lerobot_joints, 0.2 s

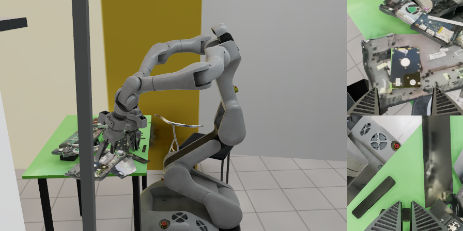R joints 20 13 -118 -64 28 -28 61, 306 151 15, 0 0 -100, 73 68 0, 14. L joints -16 82 96 -98 -60 50 -29, 422 395 99, 36 -23 -91, -57 -82 -2, 87. Base. Camera 145 1843 822, -3 -94 -34, -100 3 0
{"right_j1.pos": 19.8, "right_j2.pos": 12.7, "right_j3.pos": -118.1, "right_j4.pos": -63.7, "right_j5.pos": 27.5, "right_j6.pos": -27.5, "right_j7.pos": 61.4, "right_grip.pos": 11, "left_j1.pos": -15.6, "left_j2.pos": 82.0, "left_j3.pos": 95.6, "left_j4.pos": -98.1, "left_j5.pos": -60.1, "left_j6.pos": 50.4, "left_j7.pos": -29.4, "left_grip.pos": 72, "forward.pos": 0.0, "left.pos": 0.0, "turn_left.pos": 0.0}

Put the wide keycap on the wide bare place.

{"right_j1.pos": 21.4, "right_j2.pos": 12.0, "right_j3.pos": -117.2, "right_j4.pos": -65.4, "right_j5.pos": 27.8, "right_j6.pos": -28.1, "right_j7.pos": 62.2, "right_grip.pos": 9, "left_j1.pos": -15.6, "left_j2.pos": 82.0, "left_j3.pos": 95.6, "left_j4.pos": -98.1, "left_j5.pos": -60.1, "left_j6.pos": 50.4, "left_j7.pos": -29.4, "left_grip.pos": 73, "forward.pos": 0.0, "left.pos": 0.0, "turn_left.pos": 0.0}
